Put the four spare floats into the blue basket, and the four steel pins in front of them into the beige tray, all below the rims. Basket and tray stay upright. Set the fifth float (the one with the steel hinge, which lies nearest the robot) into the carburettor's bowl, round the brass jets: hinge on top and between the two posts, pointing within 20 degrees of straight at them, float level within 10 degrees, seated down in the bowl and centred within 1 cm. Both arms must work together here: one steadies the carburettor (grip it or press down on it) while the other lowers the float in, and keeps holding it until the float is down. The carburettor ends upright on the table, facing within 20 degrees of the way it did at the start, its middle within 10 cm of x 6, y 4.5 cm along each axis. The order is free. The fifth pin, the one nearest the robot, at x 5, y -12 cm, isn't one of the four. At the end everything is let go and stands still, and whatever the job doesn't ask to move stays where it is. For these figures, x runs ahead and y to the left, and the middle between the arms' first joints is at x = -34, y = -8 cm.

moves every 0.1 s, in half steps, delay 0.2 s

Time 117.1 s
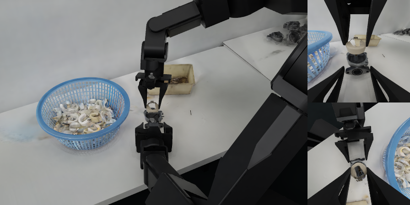C539 R497680474495592460401500512038e558600518 L498694471499515599600500501062e512650356

hold
hold
R503502500500498500500
R505504503500496500500
R504504502
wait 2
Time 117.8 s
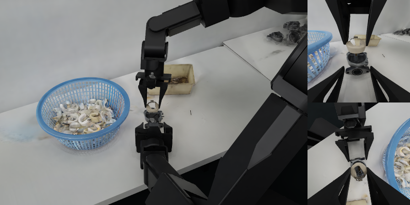C539 R498680474496592460401500510038e558600518 L498694471499515599600500501062e512650356

hold
R501506502
R501508502499498498500
R503512500
R500514500
R502516499
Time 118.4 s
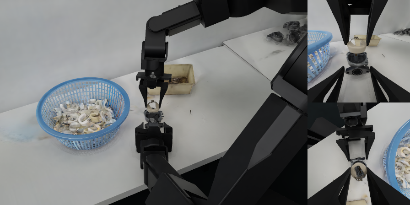C539 R498681475496592460400500509038e558600517 L498694471499515599600500501062e512650356

R500516500
R503518500
R504520499
R506522498
R506522498
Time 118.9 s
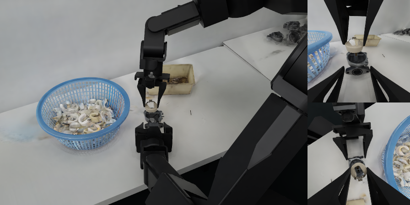C539 R497681476495592460400498509038e558600517 L498694471499515599600500501062e512650356

R508520497
R509520495
R511520494
R511520494
R511520494
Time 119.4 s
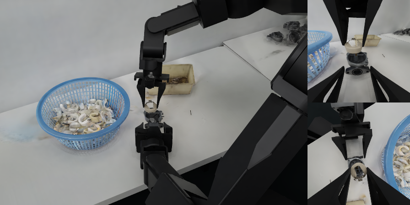C539 R496682476495591460400498509038e558600517 L498694471499515599600500501062e512650356

R511520494
R500500500500500500500
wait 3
R500496500
R500490500
R500486500500500497500
R502484499
R500488497
R499490496
R503492495
R505492491
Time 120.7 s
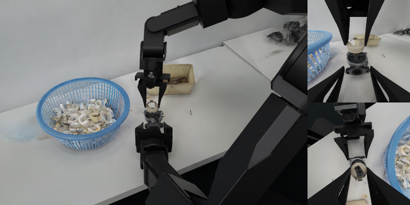C539 R497681476497592460400501510038e558600517 L498694471499515599600500501062e512650356

R506494495
R504494499
R503494500
R503494500
R503494500
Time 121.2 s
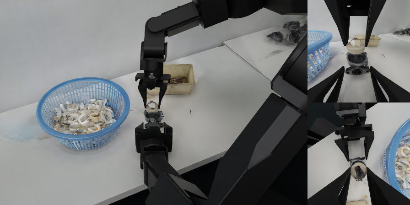C539 R498681474497592460400500509038e558600517 L498694471499515599600500501062e512650356

R503494500
R500494500
R498496501
R498496501
hold
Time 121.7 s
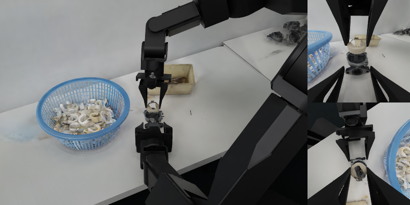C539 R498681474497591460400500509038e558600517 L498694471499515599600500501062e512650356

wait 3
R500504500
R500506500
R502510499
R503512500
R503516500
R504518502
R502520503
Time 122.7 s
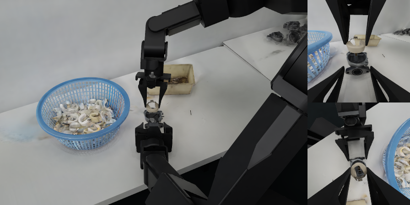C539 R498681475496592460400499509038e558600517 L498694471499515599600500501062e512650356

R502520503
R502524503
R504526505
R504524502
R503520498
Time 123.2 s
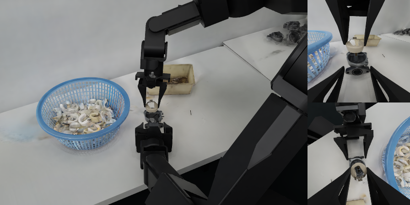C539 R497682476495592460400498509038e558600517 L498694471499515599600500501062e512650356

R503520498
R505520496
R505520496
R500500500500500500500
hold
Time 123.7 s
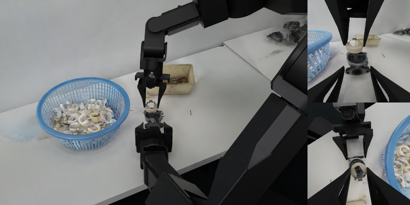C539 R497682476495591459400498509038e558600517 L498694471499515599600500501062e512650356

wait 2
R502500496
R505500493
R507500492500500497500
R500500500500500500500
R500500500
hold
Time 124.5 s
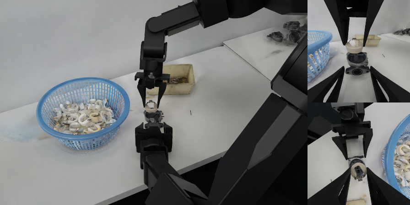C539 R497682476495592460400499510038e558600517 L498694471499515599600500501062e512650356

hold
R503494498500500497500
R505490496499500496500
R503490495
R503492495
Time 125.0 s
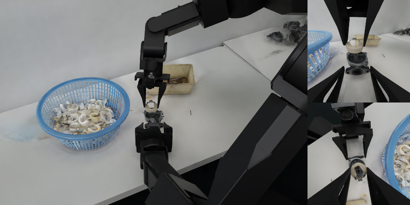C539 R497681476496592460400500510038e558600517 L498694471499515599600500501062e512650356

R505494491
R507494489
R505498496
R503500500
hold
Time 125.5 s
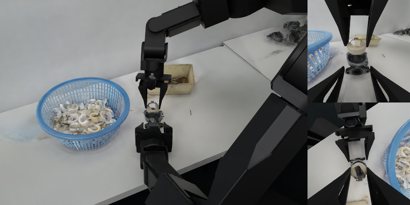C539 R498681474497592460400501510038e558600517 L498694471499515599600500501062e512650356

hold
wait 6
R500504500498498501500
R500508500498496501500
R500506500
R499506498
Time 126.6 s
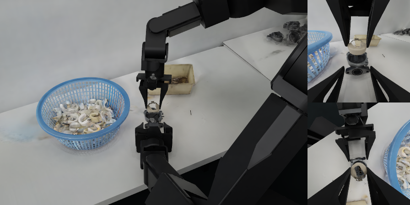C539 R498681474496592460400499508038e558601517 L498694471499515599600500501062e512650356

R500510497
R500514500
R500516500
R498514504
R495512504
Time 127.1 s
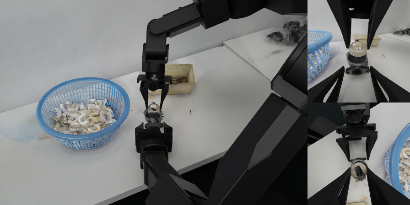C539 R499683474497591460400499507038e558601517 L498694471499515599600500501062e512650356

R495510504
R496508501
R497508500
R497508500
R497506500
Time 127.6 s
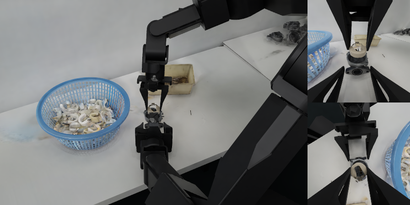C539 R499684475496591460400499507038e558602517 L498694471499515599600500501062e512650356

R497506500
R497506500
R499504498
hold
hold
hold
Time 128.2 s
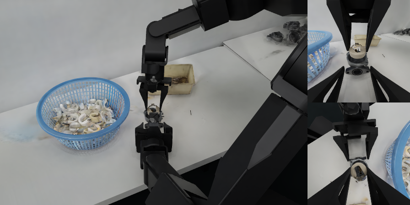C539 R498684475497591460400500508038e558602516 L498694471499515599600500501062e512650356

R498502497
R496504498
hold
hold
hold
hold
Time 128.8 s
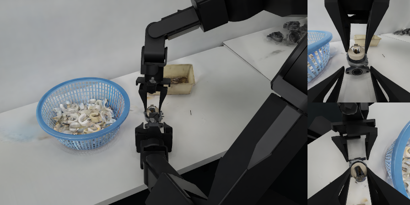C539 R498685475497591460400500508038e557603516 L498694471499515599600500501062e512650356

R501506502
R503512500
R503512500
R502506499
hold
hold
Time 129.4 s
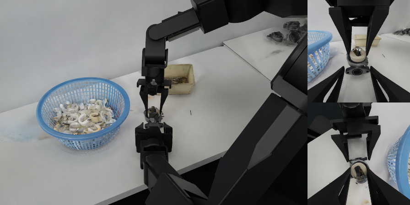C539 R499687475497591460400500508038e557604515 L498694471499515599600500501062e512650356

hold
R499502498
R499508498
R500512500
R500516500
R500514500
R500514500
R503512500
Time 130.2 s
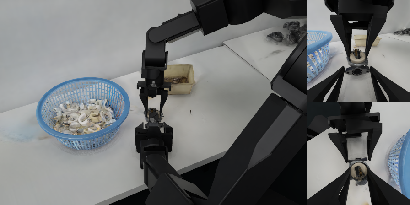C539 R498689475497591460400500508038e557604515 L498694471499515599600500501062e512650356

R503508500
R503508500
R504508499
R504508502
R504506499
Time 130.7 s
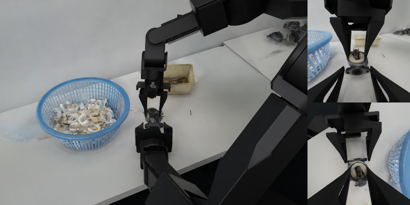C539 R498689475497591459400500508038e557605514 L498694471499515599600500501062e512650356

R504506499
R504506499
R504506499500500500514
R504506499500500500505
R504506499
R504506499
R504506499
